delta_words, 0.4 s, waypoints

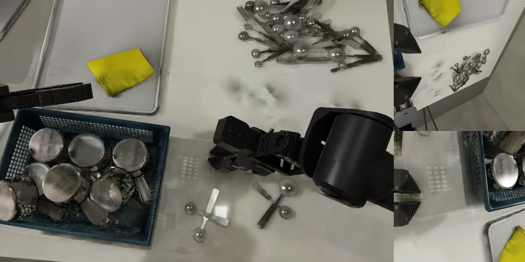R 45 762 200, -50 85 15, 27 -1 96, 13. L -210 573 275, 79 47 38, 60 -70 -39, 39. Camera 782, 0 95 33, 100 0 0

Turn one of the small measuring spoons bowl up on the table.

R right 22 up 85 away 9 tipaway 15 ccw 13 tipleft 19 close 13 L right 103 up 7 away 16 tipnear 18 ccw 7 tipright 18 close 1
